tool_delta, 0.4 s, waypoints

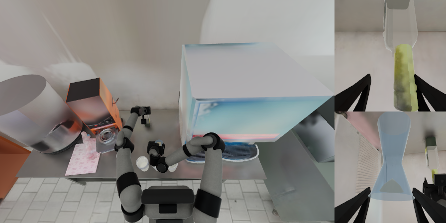R -84 859 420, 18 62 76, -97 -1 24, 61. L -218 903 761, 0 74 67, -100 1 -1, 61. Camera 1143, -2 77 64, 100 3 0

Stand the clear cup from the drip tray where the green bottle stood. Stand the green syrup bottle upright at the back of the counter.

R479609537501499501460 L494527410499499501501
